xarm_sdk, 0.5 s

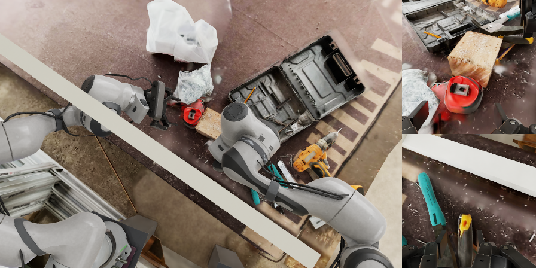R 421 -86 58, -29 -22 -93, -21 96 -16, 45. L 520 179 86, 19 -69 -69, -97 -26 -1, 88. Camera 292 2 1257, 16 6 -99, 36 -93 0
right.set_servo_cartesian([420.9, -86.0, 58.1, -170.2, -19.0, -171.1])
right.set_gripper_position(431)
left.set_servo_cartesian([519.5, 179.4, 86.1, -178.9, -46.1, -76.0])
left.set_gripper_position(850)

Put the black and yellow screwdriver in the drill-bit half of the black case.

right.set_servo_cartesian([417.4, -84.9, 21.0, -170.4, -17.9, -171.6])
right.set_gripper_position(436)
left.set_servo_cartesian([519.5, 179.1, 86.2, -178.9, -46.2, -76.0])
